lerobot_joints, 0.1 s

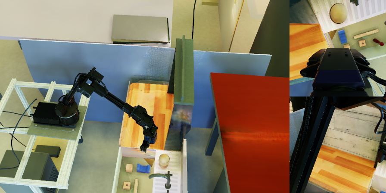R joints -17 29 -3 2 64 -1, 369 -110 208, -2 1 -100, -29 -96 0, 55. Camera 432 -733 1310, -7 62 -78, 99 12 0
{"j1.pos": -16.9, "j2.pos": 29.2, "j3.pos": -2.6, "j4.pos": 1.9, "j5.pos": 63.6, "j6.pos": -1.2, "grip.pos": 99}

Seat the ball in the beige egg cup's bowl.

{"j1.pos": -17.1, "j2.pos": 26.6, "j3.pos": 0.3, "j4.pos": 2.2, "j5.pos": 62.6, "j6.pos": -1.6, "grip.pos": 100}
